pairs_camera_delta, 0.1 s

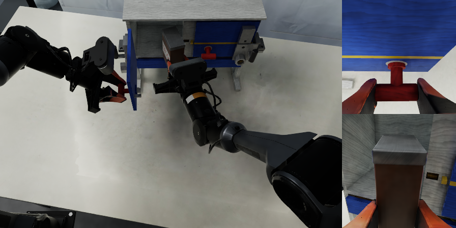R 14 -138 676, -32 -77 56, 95 -27 17, 38. L -127 -59 637, 65 30 70, 8 89 -46, 40. Camera 704, 1 -47 -88

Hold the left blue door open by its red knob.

R: position x=-16 y=-26 z=+11 rotation rx=-0.5 ry=+1.1 rz=+1.4 grip=-14 | L: position x=+0 y=+0 z=+0 rotation rx=+0.1 ry=-0.1 rz=+0.1 grip=-4
